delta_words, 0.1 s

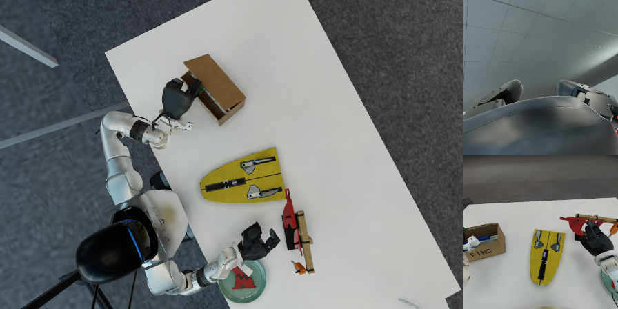R 98 835 -193, 25 -69 68, 96 29 -6, 40, tips -25 57 123, -25 111 123, -53 48 55. L -104 840 242, 59 62 52, 47 -79 40, 20, tips 23 67 120, 28 104 118, 58 47 55. Camera 1049, 0 100 4, 100 0 0

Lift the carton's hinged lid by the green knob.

R right 0 tipaway 0 close 2t500500500m500500500 L right 18 up 21 away 18 tipnear 2 tipleft 3 close 20m500500500
